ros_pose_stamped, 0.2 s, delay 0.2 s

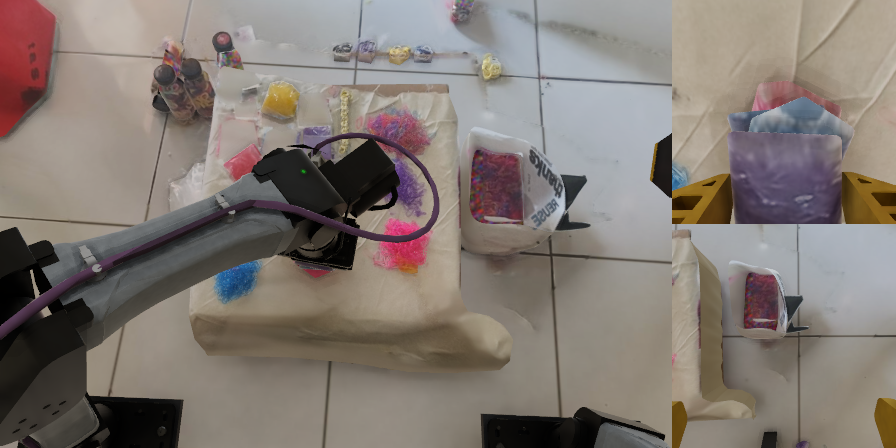R 278 -359 292, 45 -1 -89, -2 -100 0, 93. L 251 27 56, 11 0 -99, -15 -99 -2, 50. Camera 70 -11 716, 31 2 -95, 4 -100 -1
right_pose: {position: {x: 0.2785, y: -0.3593, z: 0.2923}, orientation: {x: 0.972, y: -0.009, z: 0.234, w: 0.003}}
right_gripper: {position: 0.0930}
left_pose: {position: {x: 0.2508, y: 0.0271, z: 0.0560}, orientation: {x: -0.996, y: 0.077, z: -0.055, w: 0.004}}
left_gripper: {position: 0.0496}

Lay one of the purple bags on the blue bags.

right_pose: {position: {x: 0.2784, y: -0.3592, z: 0.2925}, orientation: {x: 0.972, y: -0.009, z: 0.234, w: 0.003}}
left_pose: {position: {x: 0.2556, y: 0.0251, z: 0.0534}, orientation: {x: -0.995, y: 0.077, z: -0.058, w: 0.001}}
left_gripper: {position: 0.0461}
